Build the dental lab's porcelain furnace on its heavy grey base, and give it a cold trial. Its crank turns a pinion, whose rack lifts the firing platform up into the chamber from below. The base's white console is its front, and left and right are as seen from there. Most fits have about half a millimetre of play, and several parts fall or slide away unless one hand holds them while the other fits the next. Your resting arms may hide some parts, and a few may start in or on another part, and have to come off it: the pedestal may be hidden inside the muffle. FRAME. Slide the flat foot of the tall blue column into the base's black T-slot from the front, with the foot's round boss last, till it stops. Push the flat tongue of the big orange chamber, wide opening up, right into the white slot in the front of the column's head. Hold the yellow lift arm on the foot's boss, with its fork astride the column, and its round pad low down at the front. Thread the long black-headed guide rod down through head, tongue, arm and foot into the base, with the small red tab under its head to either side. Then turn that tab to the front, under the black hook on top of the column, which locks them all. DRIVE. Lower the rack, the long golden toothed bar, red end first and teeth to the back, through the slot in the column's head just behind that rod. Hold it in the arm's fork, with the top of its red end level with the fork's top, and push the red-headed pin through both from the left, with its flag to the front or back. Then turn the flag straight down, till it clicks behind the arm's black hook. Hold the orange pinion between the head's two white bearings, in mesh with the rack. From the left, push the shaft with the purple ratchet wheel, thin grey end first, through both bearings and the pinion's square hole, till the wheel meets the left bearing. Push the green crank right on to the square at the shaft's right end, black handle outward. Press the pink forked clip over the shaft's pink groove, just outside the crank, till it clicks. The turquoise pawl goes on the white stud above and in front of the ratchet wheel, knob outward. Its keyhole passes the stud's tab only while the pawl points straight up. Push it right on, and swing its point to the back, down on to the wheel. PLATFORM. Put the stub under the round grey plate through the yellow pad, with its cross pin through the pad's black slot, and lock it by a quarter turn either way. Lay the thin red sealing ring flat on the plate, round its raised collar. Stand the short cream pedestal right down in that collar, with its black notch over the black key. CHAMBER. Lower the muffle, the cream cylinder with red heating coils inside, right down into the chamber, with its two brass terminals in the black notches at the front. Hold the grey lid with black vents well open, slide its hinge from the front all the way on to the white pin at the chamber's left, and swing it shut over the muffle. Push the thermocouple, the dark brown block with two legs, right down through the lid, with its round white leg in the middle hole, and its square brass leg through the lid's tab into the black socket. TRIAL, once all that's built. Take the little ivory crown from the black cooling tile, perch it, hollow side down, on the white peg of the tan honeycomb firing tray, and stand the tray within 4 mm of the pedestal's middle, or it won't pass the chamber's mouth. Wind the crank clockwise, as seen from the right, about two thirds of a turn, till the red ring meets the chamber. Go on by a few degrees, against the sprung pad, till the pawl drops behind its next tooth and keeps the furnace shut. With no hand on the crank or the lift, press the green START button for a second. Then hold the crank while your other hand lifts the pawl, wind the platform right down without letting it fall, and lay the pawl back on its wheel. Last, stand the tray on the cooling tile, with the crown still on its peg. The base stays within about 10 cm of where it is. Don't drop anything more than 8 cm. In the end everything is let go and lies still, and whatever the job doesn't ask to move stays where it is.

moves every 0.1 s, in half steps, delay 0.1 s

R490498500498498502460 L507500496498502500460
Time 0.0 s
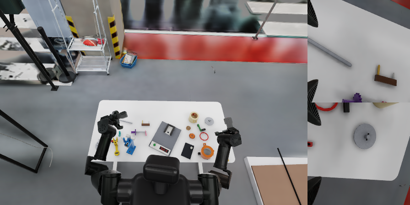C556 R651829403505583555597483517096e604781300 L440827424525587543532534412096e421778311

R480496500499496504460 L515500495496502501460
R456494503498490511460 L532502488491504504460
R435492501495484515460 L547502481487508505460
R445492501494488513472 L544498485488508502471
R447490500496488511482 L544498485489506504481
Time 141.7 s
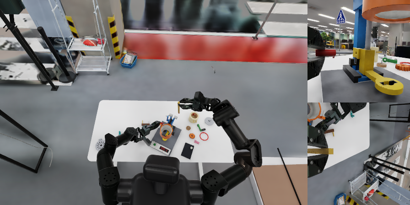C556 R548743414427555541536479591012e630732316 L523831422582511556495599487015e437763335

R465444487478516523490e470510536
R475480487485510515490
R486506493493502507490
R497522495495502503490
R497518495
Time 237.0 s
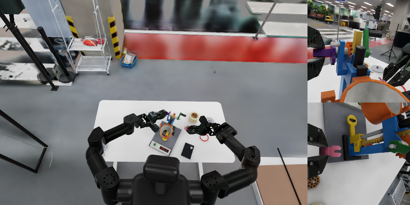C556 R575821401430565530548511587015e634738307 L534795425580534550483592465016e421748337

R473484520515502534490 L507496495
R477486519514502532490 L507498495
R478490514514502532490 L507498496
R476490511515502534490 L507498496
R476494505513502534490 L507498496
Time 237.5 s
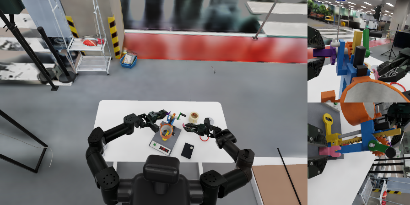C556 R568816406415536539546512588015e630748308 L534795425580534550483592465016e421748337

R476494501512504532490 L507496496
R477492498514506532490 L507496495
R477490496515506534490 L507498495
R465468509511506524490 L507498496
R454442523507504517490 L507498496
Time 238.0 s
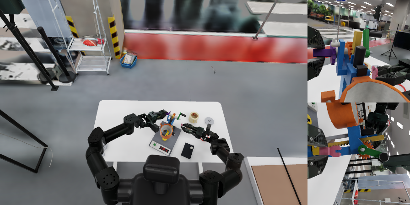C556 R564813406411507545545514588015e622761309 L534795425580534550483592465016e421748337

R473446520506502509490e501502496 L507498496
R496476511e501504494 L507498496
R505496503 L507498495
R502498502 L507498495
R503496504 L507496496
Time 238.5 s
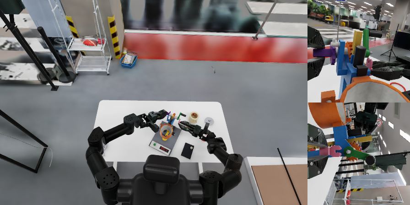C556 R558806409412500547546514588016e621762308 L534795425580534550483592465016e421748337

R503496504 L507496496
R502496502 L507498495
L507498496
L507498496
L507498495
L507496495
R498498502 L507496496
R498496502 L507498496
R498492500 L507498496
R498490502 L507498496
R498490502 L507498495
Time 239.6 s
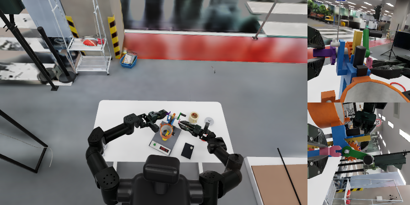C556 R558805409412499547546514587016e622761308 L534795425580534550483592465016e421748337

R496490503 L507496495
R495494503 L507498496
R493498504 L507498496
R491500504 L507496496
R489500504 L507498495
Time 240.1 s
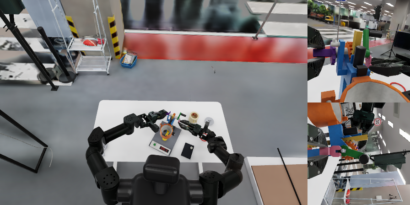C556 R557804410412499547547514587016e622761308 L534795425580534550483592465016e421748337

R492500502 L507498495
R496500501 L507496495
R500500500 L507496495
L507498495
L507498495
L507496495
R500498498 L507496495
R500494498 L507498495
R500490500 L507498496
R500490502 L507498496
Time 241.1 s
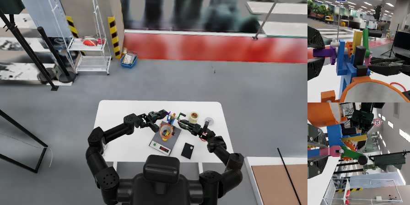C556 R556803410412500547546514587015e622760308 L534795425580534550483592465016e421748337

R500486502 L507498495
R498484502 L507496495
R498486502 L507496495
R498488502 L507498495
R498486502 L507498495
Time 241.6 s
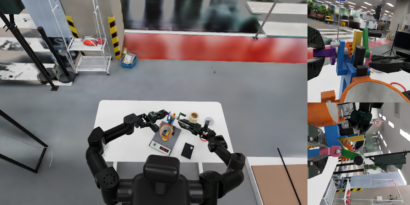C556 R557801410412500547546515587015e624759308 L534795425580534550483592465016e421748337

R498486502 L507498495
R498490502 L507498495
R498494502 L507498495
R498494502 L507498495
R498494502 L507498495
R498494502 L507498495
R498494502 L507498495
R498496500 L507496495
R498496500 L507496495
R500498500500498502514 L504498499502500498514
R502502498500500500512 L502498502502500498512
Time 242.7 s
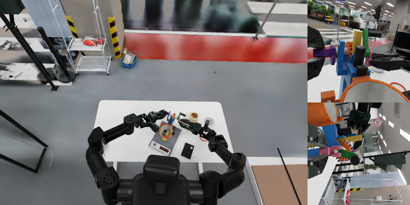C556 R557800410412500547546515587016e624758308 L534795425580534550483592465016e421748337

R502502500500500500510 L502498500500500500510
R504510497 L496502503
R504510497 L495500505
R502508498 L495500505
R504508497 L495502503
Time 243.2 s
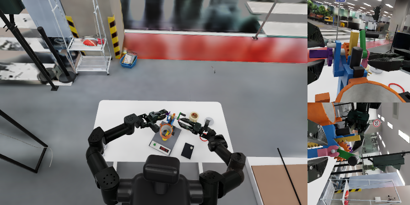C556 R556799411411499547546514588026e624758308 L535795425580533550483592466027e421748337

R504508497 L496502503
R502508498 L496502503
R502506498 L496502503
R502504498
R500504498
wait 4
R511500494500500500509 L491496496500500500506
R520500490500500500509 L484492489500500500506
R546502483500502498507 L463488479500500500505
R563502477497502496500 L448484472498498502500
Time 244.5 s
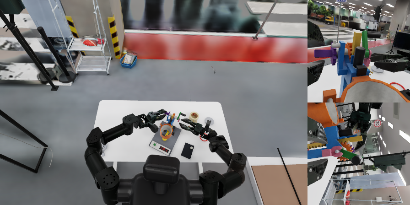C556 R559800409411500546546515588034e625758307 L532794423580533550483592466031e418748336

R558500483 L451488479
R547510509489504488500 L456508492494492511500
R542524528481508477500 L448530504488484521500
R532506526489506484500 L466520505493488514500
R528508527489506484500 L470526504491490514500
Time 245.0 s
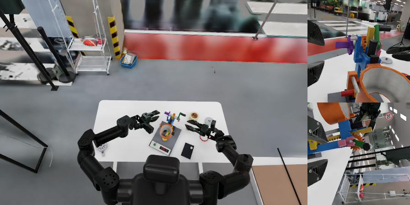C556 R572804409414514549551518584035e630752304 L519796422572544554477588459032e410744331

R533528534483510475500 L456542507484484523500
R543522542482512471500 L451542508485482525500
R543520541482512471500 L454538503484482523500e505502503
R539522543484512471500 L451538501482482524500e507504505
R537522544484514471500 L457534498484482522500
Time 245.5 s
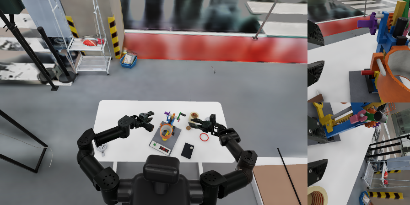C556 R582813417425542551563519575035e631745307 L505807424551565556467575443032e410743332

R531518543484514473500 L457530498484482523500
R526514540484512473500 L457528498485482525500
R521508537484512471500 L459522500487482525500
R521504535486514470500e482490534 L459522498487482525500
R514498530486512472500e478492535 L456522496487482527500
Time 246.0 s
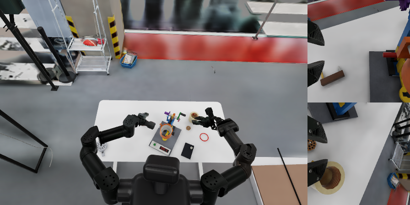C556 R592821425448569550577512563035e629740315 L492815423524582552465557426032e415741336

R505498526484512473500 L455522497485482527500
R502492522484512473500 L451524491485482527500
R500488518484512473500 L447522490487482527500
R496490513491508484500 L444524485487480525500
R490488510 L444524485487480525500
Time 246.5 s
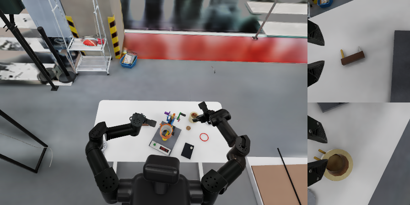C556 R595822428472586543585501553035e622737324 L478822421495591541468537413032e424738342

R501496504 L441524481485480527500
R503498504 L441524479485480527500
R501496504 L441522479487480527500e537510511
R498496502 L438524476487480527500e536514509
L441530471487480525500
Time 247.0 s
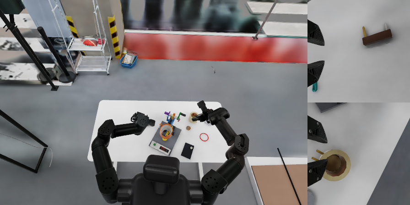C556 R594821429474587542585501552035e621737326 L462827415466591524479518404032e433738346

L444528472487480525500
L466516484493488516500
L471512485494490513500
L466512480493486516500
L467514480493488516500
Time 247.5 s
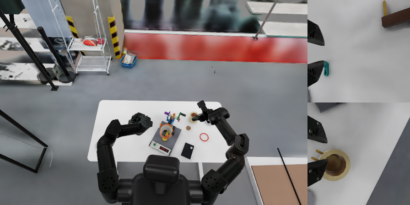C556 R594821429474587542585500552035e621737326 L452832410450586512490508401032e440740347

L481510487494494511500
L484506489496494509500
L486506489496492509500
L486506489498494509500
L488506490498496509500
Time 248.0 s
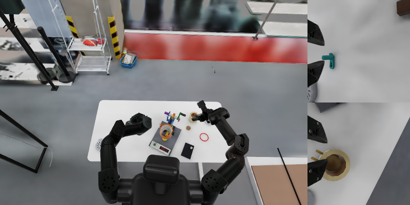C556 R594821429474587542585500552035e621737326 L445834406441580502499502400032e446743348

L488504490498494509500
L488504492498494509500
L488504492497496507500
L491504494
L497504496
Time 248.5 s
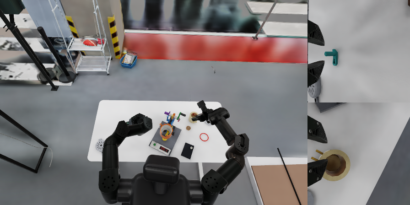C556 R594821429474587542585500552035e621737326 L442834404436577498503500400032e450745347

hold
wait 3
L487514498
L477528498
L473534495498498502500
L477528496
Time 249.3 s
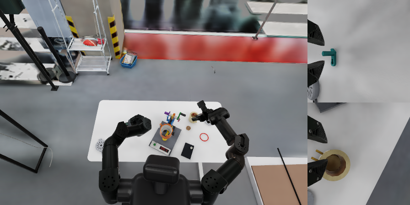C556 R594821429474587542585500552035e621737326 L439838404435576498503500400032e449747347

L484522499
L487518498
L489514498
L490512500
L490512500
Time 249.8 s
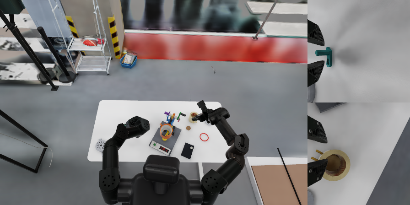C556 R594821429474587542585500552035e621737326 L435843403434575497503499400032e449750345

L490512500
L489512498
L494506499
hold
hold
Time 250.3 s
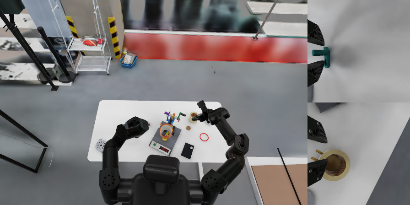C556 R594821429474587542585500552035e621737326 L433845403434575497504499400032e449752344

hold
hold
L500500502500500500467
L500500500500500500467
L500500500500500500476
L502500500500500500489
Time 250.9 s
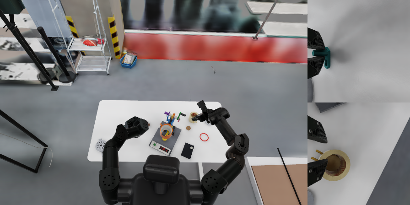C556 R594821429474587542585500552035e621737326 L433845403434575497504499400011e449752344

L502500500500500500489
L500500500500500500489
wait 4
L500490500
L500478500
L511456512501504496490
L520440527502510491490
L537454544505516485490
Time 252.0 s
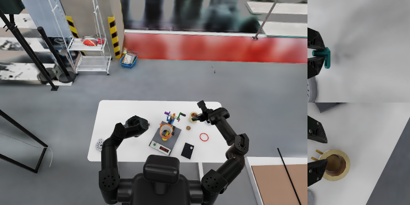C556 R594821429474587542585500552035e621737326 L435840404436577498502499400011e446748346

L549474552506520480490
L542488537505516483490
L541490535505514483490
L549492543506518480490
L544490536507516484490
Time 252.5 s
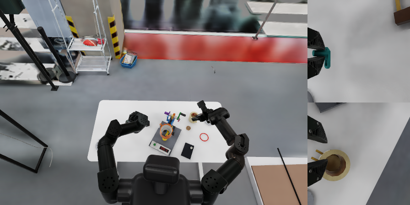C556 R594821429474587542585500552035e621737326 L447835415450586511486504401012e441742347

L543490534507514484490e483502495
L553490541508518480490e482504493
L543492532507514482490
L541490531507514484490
L552488535510518480490
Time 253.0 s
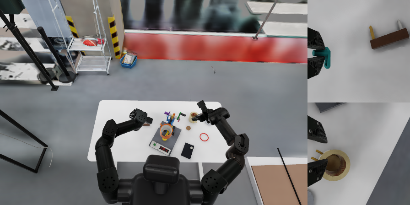C556 R594821429474587542585500552035e621737326 L459833424466591523473514405012e437741346

L542488526507514484490
L540486527507514482490
L552482535512520477490
L531484524509512484490
L532488518507512484490
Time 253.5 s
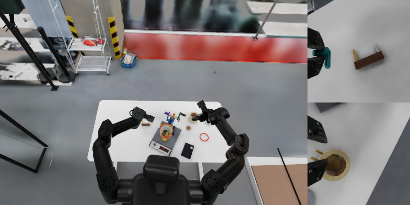C556 R594821429474587542585500552035e621737326 L471829432486593535463528412012e433741345

L546484526512520479490
L540478525515522475490
L533482520513522475490
L523488512514522477490
L520490506516522477490
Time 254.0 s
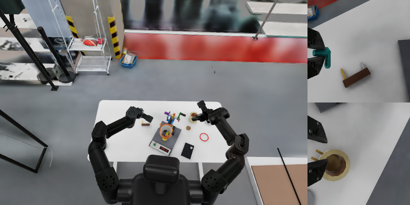C556 R594821429474587542585500552035e621737326 L482824438513588546454546424012e425741342

L514494497514522477490
L515496491514522477490
L520492488514522477490e468518474
L524490485514522479490
L528484488516520477490
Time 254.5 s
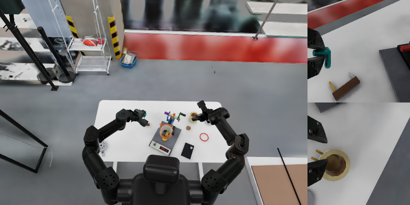C556 R594821429474587542585500552035e621737326 L488822437539577551452564441012e417743336

L528480486516520477490
L530474486516520477490
L532470486516520477490
L532464486516520477490
L532462488516520477490
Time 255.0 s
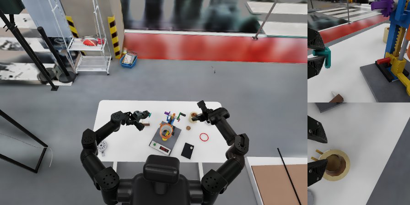C556 R594821429474587542585500552035e621737326 L499814433567554551460584463012e414746333

L532456488518520476490
L534452487518520478490
L532448486516520478490
L531442484516520477490
L529436484515520475490
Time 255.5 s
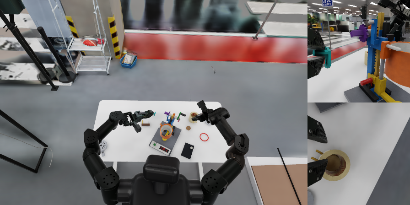C556 R594821429474587542585500552035e621737326 L509801428586529542476596483012e418747335

L529438480515520475490
L532436475513522475490
L533434471511522475490
L533456479507514486490
L529484484503506495490
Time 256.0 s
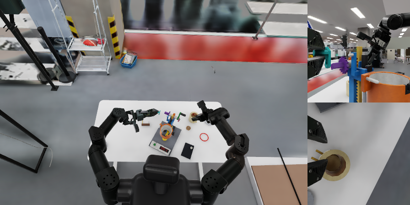C556 R594821429474587542585500552035e621737326 L517784421596503527497600498012e425747340

L526492485e496514493
L522494486500502498490e496514493
L515492491
L513496493502502498490
L511494494
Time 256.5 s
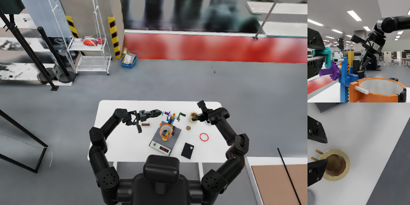C556 R594821429474587542585500552035e621737326 L523782418597501524499600498011e426748339

L511498492
L513496491500502498490
L509496494
L505498497
hold
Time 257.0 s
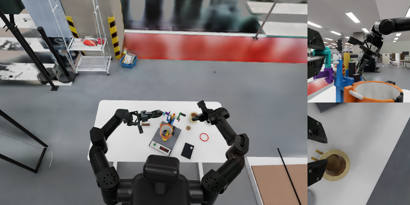C556 R594821429474587542585500552035e621737326 L526781417597500523501600499012e426749339

hold
hold
L502500500
L505502497
L507502495
L507500495
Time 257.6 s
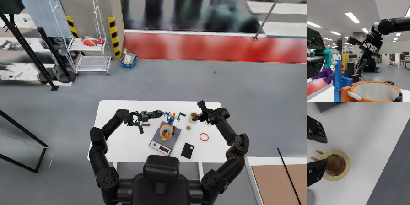C556 R594821429474587542585500552035e621737326 L527781416597500523501600499011e426749339

L507500496
L507500496
L509500496
L509498494
L509500494
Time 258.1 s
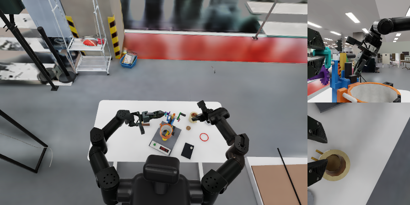C556 R594821429474587542585500552035e621737326 L529781415597499523501600499011e425750339

L509502494
L509502494
L507500495
L505500495
L505502495
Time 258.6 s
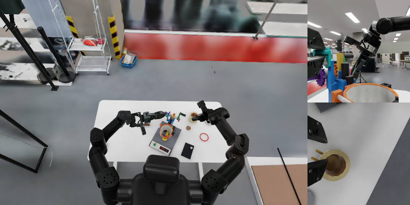C556 R594821429474587542585500552035e621737326 L531781414597499523501600499011e425750338

L505502497
L504502497
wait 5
L500500500496500503490
L499498504493500504490
L499500504487500507490
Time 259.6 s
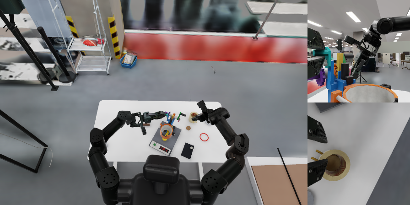C556 R594821429474587542585500552035e621737326 L531780414597501523500600497011e425750338

L501500504484500509490
L501500506478500512490
L501500506474500515490
L501500506474502515490
L501502506474502513490
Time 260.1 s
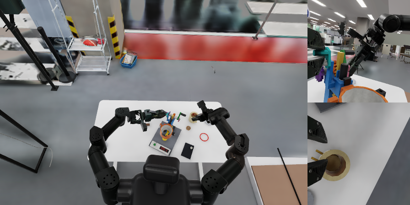C556 R594821429474587542585500552035e621737326 L532781415596516522489597477011e425747340

L504502507472500514490
L503502505473500516490
L503502505474500515490
L503502505474500513490
L503502505474500513490
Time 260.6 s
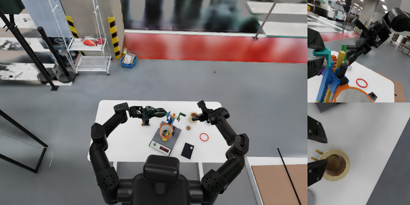C556 R594821429474587542585500552035e621737326 L532782416593533515477585453011e428743342

L504502507473500516490
L504502507473500516490
L503502505474500513490
L501504506474500513490
L503504505473500516490
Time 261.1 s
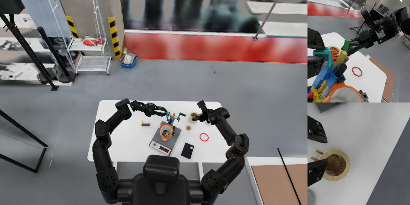C556 R594821429474587542585500552035e621737326 L533783417588548504467567433011e434740346

L504504507473500516490
L504502507474500513490
L504504507474498513490
L503504505473498516490
L503500505485500509490
